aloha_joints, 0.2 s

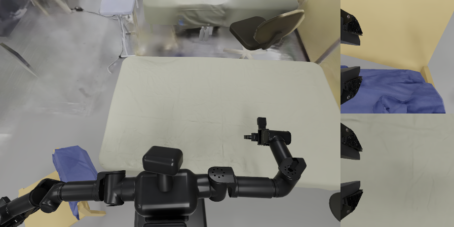R joints -62 -96 79 -91 -96 47 -1, 355 -603 175, 34 -4 -94, -12 -99 0, 37. L joints -11 86 -133 -24 158 28 -80, -14 788 179, 41 -11 -91, 68 -63 38, 37. Camera -88 -34 1448, 46 0 -89, -3 -100 -2
[-0.200, 1.500, -2.314, -0.419, 2.755, 0.493, -1.393, 0.45, -1.079, -1.681, 1.386, -1.587, -1.670, 0.823, -0.025, 0.45]

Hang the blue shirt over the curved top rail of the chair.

done
